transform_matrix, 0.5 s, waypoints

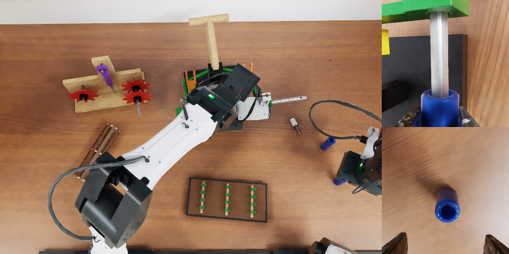R 207 -345 88, 13 -6 -99, -44 -90 0, 50. L 379 -54 132, 44 -25 -86, -90 -9 -43, 22. Camera 25 41 881, 37 2 -93, 0 -100 -2
right matrix: 0.890 -0.437 0.133 0.207 -0.433 -0.899 -0.060 -0.345 0.145 -0.005 -0.989 0.088; gripper: 0.050
left matrix: -0.031 -0.897 0.441 0.379 -0.964 -0.089 -0.250 -0.054 0.264 -0.433 -0.862 0.132; gripper: 0.022

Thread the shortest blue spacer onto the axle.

right matrix: 0.889 -0.437 0.133 0.207 -0.433 -0.899 -0.059 -0.345 0.146 -0.005 -0.989 0.088; gripper: 0.051
left matrix: 0.003 -0.897 0.442 0.383 -0.963 -0.122 -0.242 -0.080 0.271 -0.424 -0.864 0.131; gripper: 0.011
